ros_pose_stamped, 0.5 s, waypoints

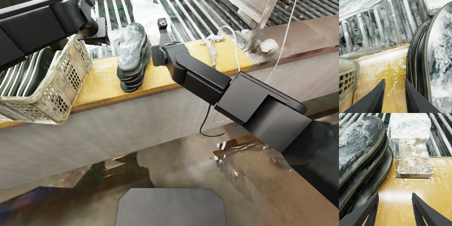R 727 54 98, 78 29 -55, 34 -94 -1, 51. L 750 272 125, 48 -9 -88, 1 -99 11, 31. Base. Camera 217 23 483, 52 -1 -85, 0 -100 1
right_pose: {position: {x: 0.7270, y: 0.0538, z: 0.0976}, orientation: {x: -0.867, y: -0.148, z: -0.467, w: 0.088}}
right_gripper: {position: 0.0514}
left_pose: {position: {x: 0.7498, y: 0.2715, z: 0.1252}, orientation: {x: 0.968, y: 0.021, z: 0.244, w: 0.051}}
left_gripper: {position: 0.0309}
base: {forward: 0.0000, left: 0.0000, turn_left: 0.000}

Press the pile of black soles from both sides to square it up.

right_pose: {position: {x: 0.7677, y: 0.0577, z: 0.0529}, orientation: {x: -0.889, y: -0.073, z: -0.441, w: 0.101}}
right_gripper: {position: 0.0524}
left_pose: {position: {x: 0.7528, y: 0.2683, z: 0.0817}, orientation: {x: 0.969, y: 0.012, z: 0.237, w: 0.070}}
left_gripper: {position: 0.0297}
